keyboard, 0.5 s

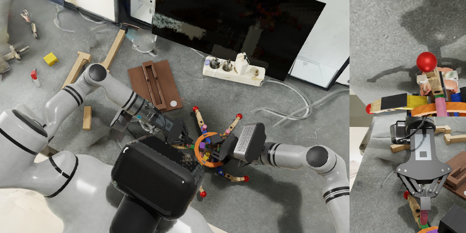R 115 910 276, -63 71 32, 45 0 90, 26. L 42 907 292, 78 49 -39, 44 0 90, 0. Camera 1013, 0 93 38, 100 0 0

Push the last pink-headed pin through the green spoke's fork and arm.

R> x26 L> a1 f11
